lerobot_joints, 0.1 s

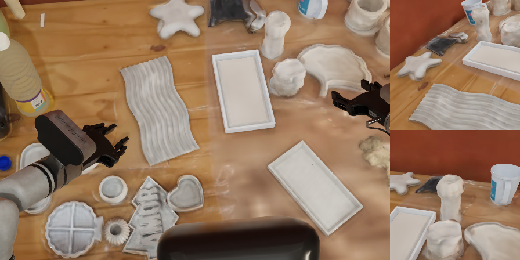R joints 3 104 -61 -115 -124 -77 159, 427 -315 122, 78 24 -57, 29 -96 -1, 63. L joints -11 -110 65 123 120 93 -139, 379 169 126, 60 -51 -62, -75 -62 -21, 29. Camera -27 60 990, 42 -5 -91, -11 -99 0
{"right_j1.pos": 2.5, "right_j2.pos": 103.6, "right_j3.pos": -60.8, "right_j4.pos": -115.2, "right_j5.pos": -123.9, "right_j6.pos": -77.3, "right_j7.pos": 159.5, "right_grip.pos": 100, "left_j1.pos": -10.6, "left_j2.pos": -109.7, "left_j3.pos": 64.9, "left_j4.pos": 123.4, "left_j5.pos": 119.8, "left_j6.pos": 92.8, "left_j7.pos": -139.1, "left_grip.pos": 46}

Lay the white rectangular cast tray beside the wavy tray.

{"right_j1.pos": 2.5, "right_j2.pos": 103.6, "right_j3.pos": -60.8, "right_j4.pos": -115.2, "right_j5.pos": -123.9, "right_j6.pos": -77.3, "right_j7.pos": 159.5, "right_grip.pos": 100, "left_j1.pos": -14.0, "left_j2.pos": -109.7, "left_j3.pos": 68.9, "left_j4.pos": 123.9, "left_j5.pos": 120.3, "left_j6.pos": 94.2, "left_j7.pos": -138.1, "left_grip.pos": 45}
